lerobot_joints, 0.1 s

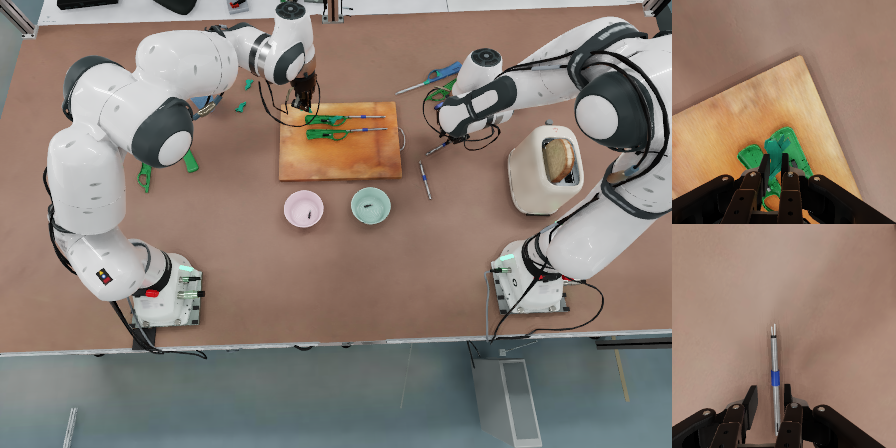R joints 41 12 -16 -145 10 157 79, 419 -343 45, 0 0 -100, -88 -47 1, 30. L joints -52 32 13 -101 -10 132 -99, 512 102 111, 1 -1 -100, 90 -43 2, 15. Camera -230 25 1098, 33 0 -94, -4 -100 -1
{"right_j1.pos": 41.0, "right_j2.pos": 12.3, "right_j3.pos": -16.0, "right_j4.pos": -145.4, "right_j5.pos": 9.6, "right_j6.pos": 157.1, "right_j7.pos": 79.1, "right_grip.pos": 34, "left_j1.pos": -52.3, "left_j2.pos": 31.9, "left_j3.pos": 13.0, "left_j4.pos": -101.0, "left_j5.pos": -9.9, "left_j6.pos": 132.3, "left_j7.pos": -98.6, "left_grip.pos": 17}

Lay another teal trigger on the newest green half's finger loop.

{"right_j1.pos": 41.0, "right_j2.pos": 12.3, "right_j3.pos": -16.0, "right_j4.pos": -145.4, "right_j5.pos": 9.6, "right_j6.pos": 157.1, "right_j7.pos": 79.1, "right_grip.pos": 34, "left_j1.pos": -60.1, "left_j2.pos": 36.5, "left_j3.pos": 17.0, "left_j4.pos": -94.6, "left_j5.pos": -13.3, "left_j6.pos": 129.1, "left_j7.pos": -132.8, "left_grip.pos": 0}
